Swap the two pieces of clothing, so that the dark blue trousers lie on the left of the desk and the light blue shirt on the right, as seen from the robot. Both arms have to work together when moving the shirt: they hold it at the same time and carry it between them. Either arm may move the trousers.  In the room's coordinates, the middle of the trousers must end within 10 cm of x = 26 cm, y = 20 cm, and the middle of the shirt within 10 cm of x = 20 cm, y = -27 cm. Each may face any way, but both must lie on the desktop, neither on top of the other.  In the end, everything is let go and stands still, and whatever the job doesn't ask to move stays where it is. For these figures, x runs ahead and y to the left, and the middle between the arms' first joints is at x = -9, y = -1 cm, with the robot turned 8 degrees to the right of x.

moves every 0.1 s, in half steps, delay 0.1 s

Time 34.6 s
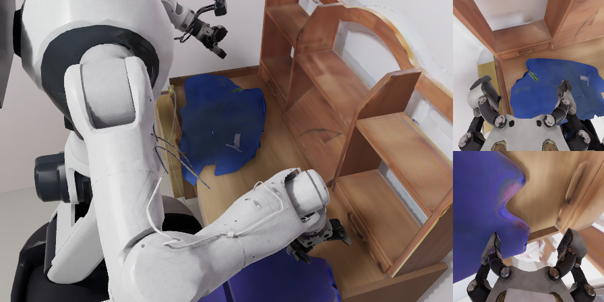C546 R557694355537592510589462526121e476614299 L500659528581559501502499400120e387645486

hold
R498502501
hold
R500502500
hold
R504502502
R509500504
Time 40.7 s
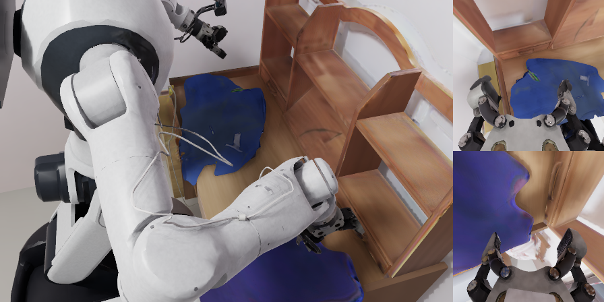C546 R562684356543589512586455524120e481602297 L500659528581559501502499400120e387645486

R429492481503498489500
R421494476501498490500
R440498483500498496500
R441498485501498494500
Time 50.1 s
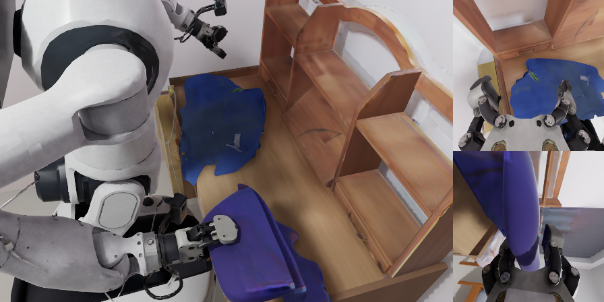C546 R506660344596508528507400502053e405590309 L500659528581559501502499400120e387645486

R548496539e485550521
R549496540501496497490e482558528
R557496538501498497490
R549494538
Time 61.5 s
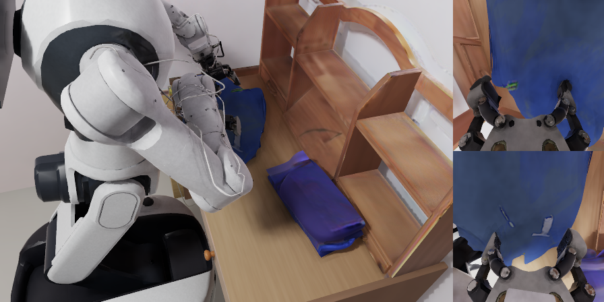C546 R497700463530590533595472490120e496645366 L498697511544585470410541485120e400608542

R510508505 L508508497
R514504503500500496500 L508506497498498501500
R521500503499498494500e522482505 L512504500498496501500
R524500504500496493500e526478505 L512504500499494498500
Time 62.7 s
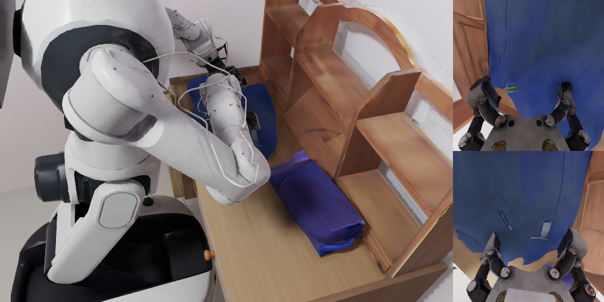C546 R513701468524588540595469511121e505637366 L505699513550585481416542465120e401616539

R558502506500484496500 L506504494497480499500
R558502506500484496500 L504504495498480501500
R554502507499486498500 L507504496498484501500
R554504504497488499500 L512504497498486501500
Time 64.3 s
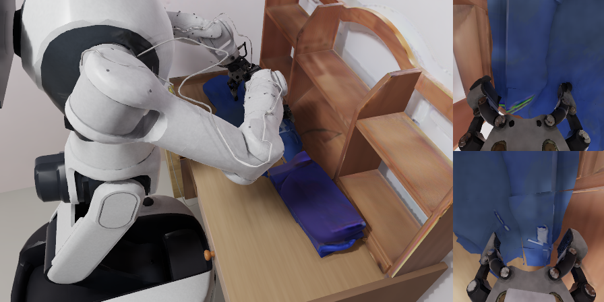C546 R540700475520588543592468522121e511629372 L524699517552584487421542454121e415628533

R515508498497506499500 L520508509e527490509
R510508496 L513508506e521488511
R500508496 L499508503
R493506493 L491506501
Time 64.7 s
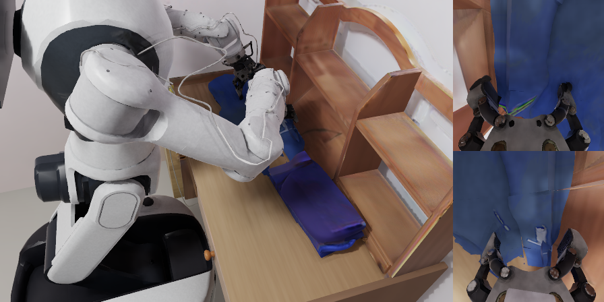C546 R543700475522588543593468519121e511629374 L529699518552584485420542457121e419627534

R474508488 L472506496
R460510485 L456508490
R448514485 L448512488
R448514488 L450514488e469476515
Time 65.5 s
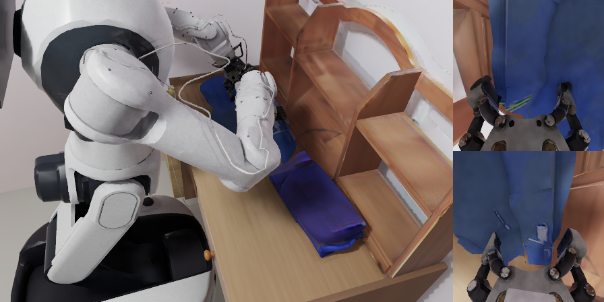C546 R535700473524587543592466518120e510632369 L520699516554583486421543457120e412623537

R463518490 L468518490
R466518491 L469518489499502506500
R471518492 L475518490499502506500
R471518492 L475518490499502506500
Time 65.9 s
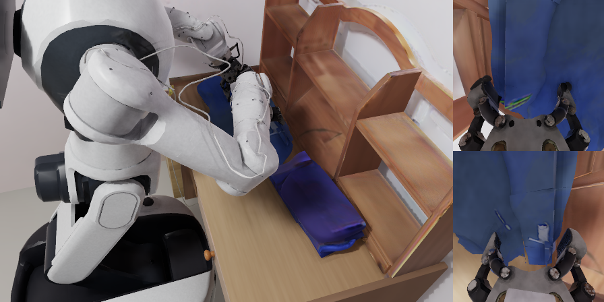C546 R532700472524587543592466518119e509633368 L517699515554583486421544457119e410621538

R469518491 L472516489499502506500
R467518492 L469516489499502506500
R467518492 L469518489497502507500
R471518492 L475518490497502507500
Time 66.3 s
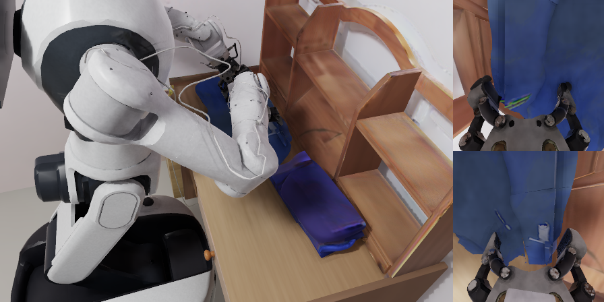C546 R530700472524587543592466518119e508633368 L515699514554583486421544457119e408620538

R476518491 L479518492
R477518493 L481516493
R480518494 L481516493
R500500500500500500500 L500500500500500500500
hold
R499500498 L497500499
hold
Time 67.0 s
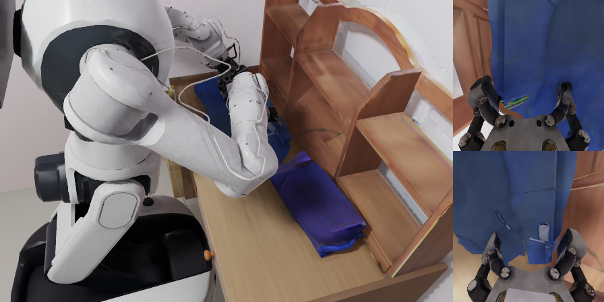C546 R529700472524587543592466518119e508633367 L515699514554583485421543457120e408620539

hold
hold
hold
hold
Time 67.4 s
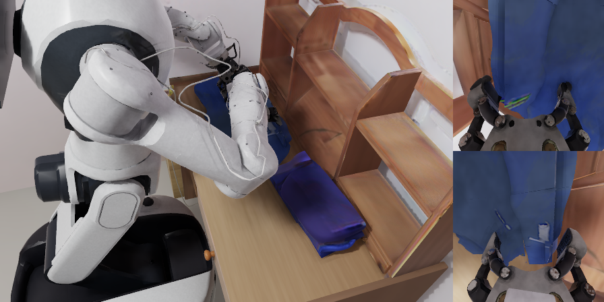C546 R529700471524587543592466518119e508633367 L515699514554583485421543457120e408620539

hold
hold
hold
hold
hold
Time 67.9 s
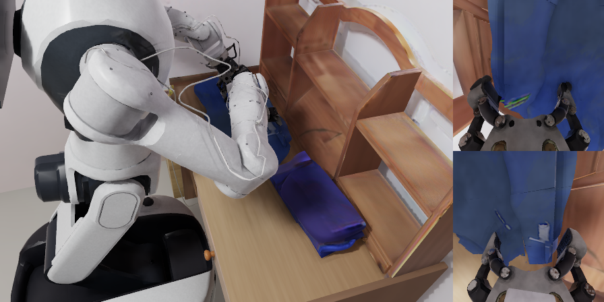C546 R529700471524587543592466518119e508633367 L514699514553583485421543457120e408619539

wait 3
R503480501499498503500 L504482502499500503500
R507462503 L507462503497502507500
R528462511498496508500 L527464509495506515500
R539472518497490514500 L543478516493508523500
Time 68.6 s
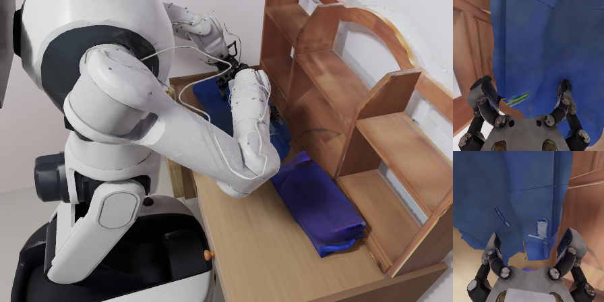C546 R529698470520589541593470520119e509632368 L514696514548586483418537457120e410619539

R548486517494492518500 L550494516491506527500
R545494519494492518500 L549502514491506527500
R534510517494492520500 L540516511490508525500e595486502
R522524512493492523500 L529526508489508524500e602444519
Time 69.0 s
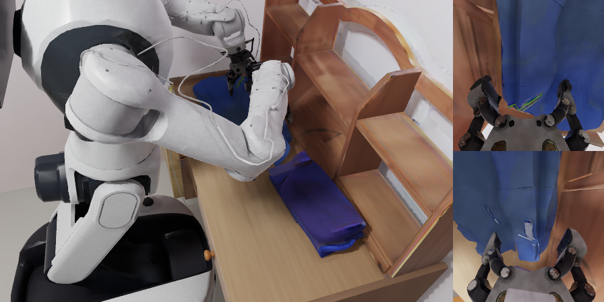C546 R536698472505593537594484529119e512627375 L520697516528592474410516461120e425622537

R515526509493492523489 L516528514495508522489
R512522511496494519489 L513524518498508520489
R509504511499498510475 L512510509499506510475
R505492508500500504481 L507498507502504503481
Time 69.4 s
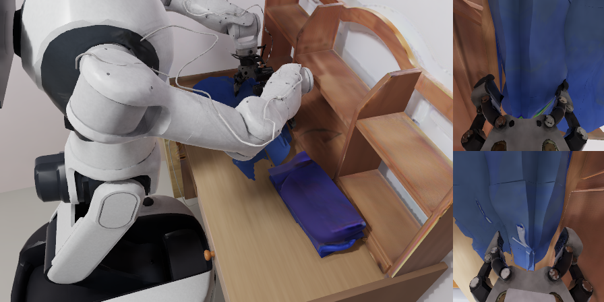C546 R538703472489594531594499535107e511624385 L523702516513594467406500465107e441613540

R504484510503500501468 L504492502500502500467e513476506
R504484510502502499477 L502488499500500500477e510472508
R502484511502502499476 L504488502502500499476
R501486509503500501488 L506488501502500499488
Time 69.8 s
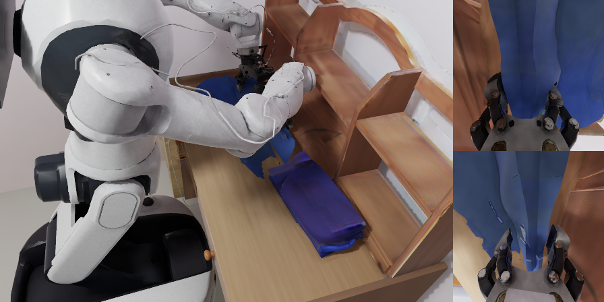C546 R539703472488594531594501534071e511623386 L522702517511594467406499465071e445608541

R501488509504500500460 L507492500499500498460
R501490509504500500460 L507494500499500498460e507488503
R500490512503500501460e506490501 L507496500501500497460e506488501
R500492512503500501460 L504496500502500499460
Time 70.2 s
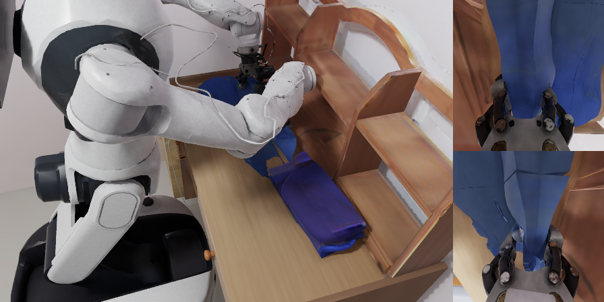C546 R539702472488594531594501534052e511623385 L522701517511594467406499465049e445607541

R500490512502500499460 L504496500502500499460
R499492510502500499460 L503496498499500498460
R498494508 L503498498
R497484507 L502488496
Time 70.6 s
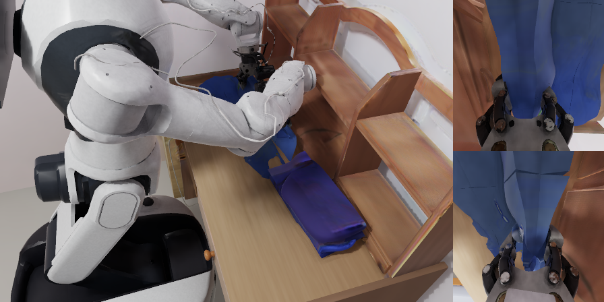C546 R539702473488594531594500534052e512622386 L523701517511594468406500465048e445606541

R496474505 L502476496
R495462503503500501490 L499464494
R492456503503500498490 L496458493501500497490
R492460503 L496462493e491464515
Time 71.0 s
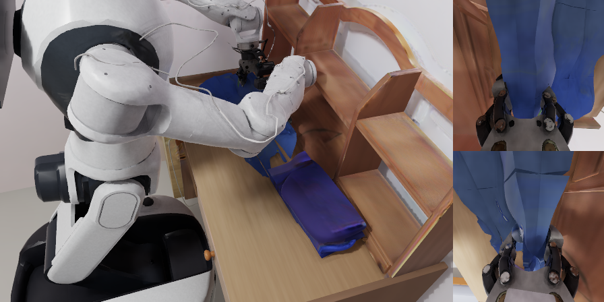C546 R539697473489594531594500534052e513621384 L522696518512594468406500465047e444604543

R495468503 L497470492e496466512
R498482504 L499482494
R498492504 L501492494
L500498493
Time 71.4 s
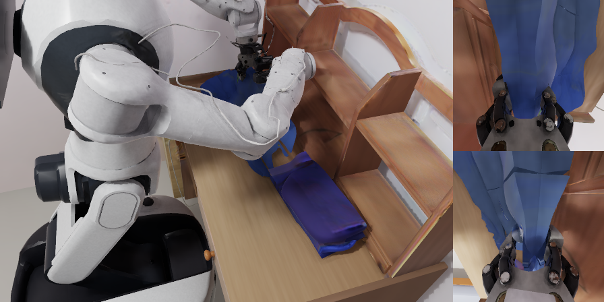C546 R538692473490594532594499535052e514620381 L522692518513594469406501465046e442599544

L500498493
L500498493
L500498493
L500498493
L500498493
R485460498502504496490 L488460489500500496490
R470422493503506493490 L476420484500502493490
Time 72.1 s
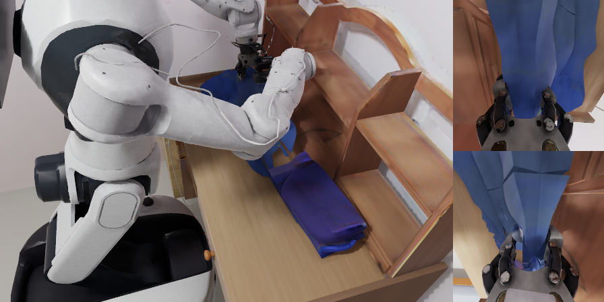C546 R537691472490594532594498534052e515620380 L521691518513594469407501464046e441598545

R460400492506506494490 L469400481499504491490
R458402489504504495460 L469398481499502491460
R451402486502504496460 L463400478500504493462
R447404483502506496460e524454471 L460400478500506496463
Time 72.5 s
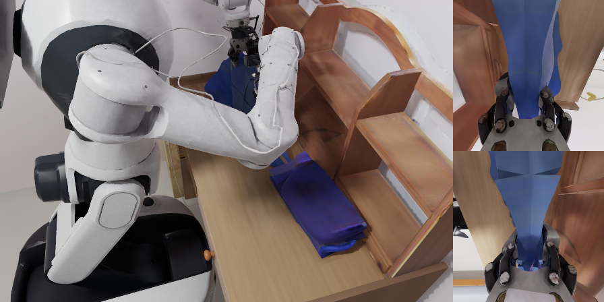C546 R529673470495594534595495529040e518617372 L514673515516594470406505466037e430590549

R443410477502506496460e527446467 L456404471500506496464
R443414469501504494490 L456410464498508497464
R447440460501506497490 L460436454498508497490
R453460454502506499490 L468456449498510497490
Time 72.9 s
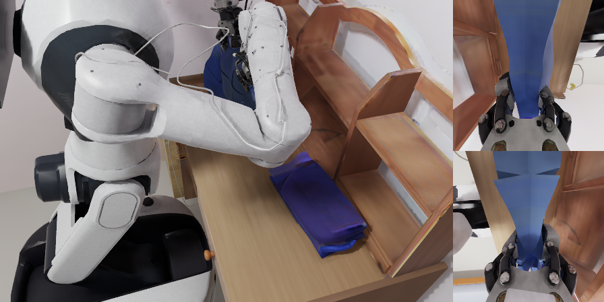C546 R518656465498594534597493524040e522610366 L505656510516594470405507469036e421584550

R458474455500506500490e513460457 L470470448497510499490
R464482447501506502490e512452448 L476478442498508501490
R474490439 L481486432496508500490
R472496433500504500490 L482490426496510500490
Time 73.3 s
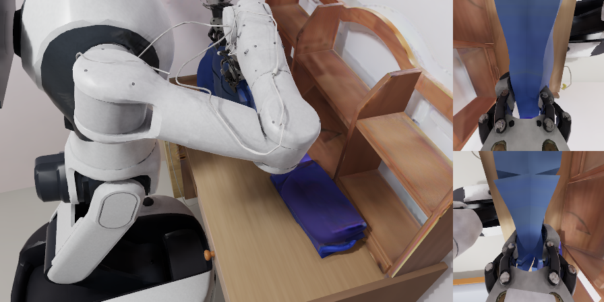C546 R510651454499594535598493520039e523604357 L499651501515594469404507474036e418582550

R481498458 L488494451498506501490
R490500454499502503490e500462451 L495496447
R495500439e495454432 L499496430498504501490
R497500424498502501490 L500496417497506502490
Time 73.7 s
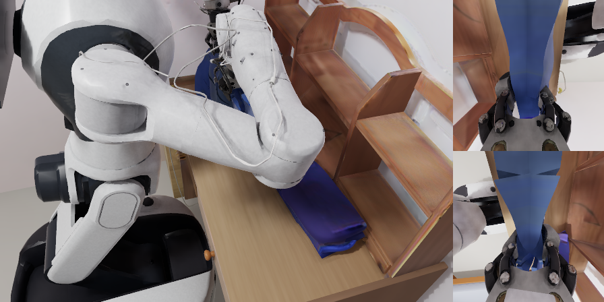C546 R506650444499594535598495518039e522601347 L498651490513594469403506477036e423583550

R498500452 L500496443497506502490
R500502451 L500496443
R504500439e475468430 L503496430
R503502425499500503490e464464416 L505496417497504502490e566522485
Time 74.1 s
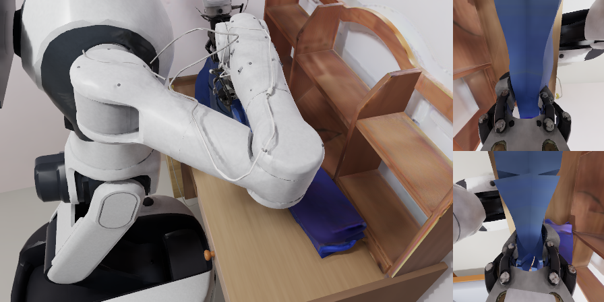C546 R507650432499594534598495517039e519597334 L498651479511594468402505479036e431584549

R502500447 L504496439e551518487
R502500447499500503490 L504496439
R503500437 L505496429497502502490
R501502426500500504490 L506498419
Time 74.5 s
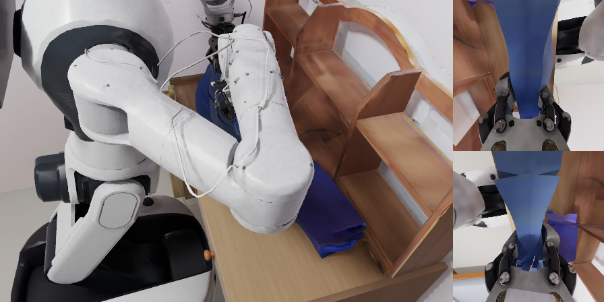C546 R508650419498594533598496517039e512593321 L499651466510594468402503480036e442587546

R500502451 L506498442
R497502450500500504490 L502498442498502504490
R495504439500498504490e442486444 L499500430
R493504429500498507490e430486440 L497500419498502504490
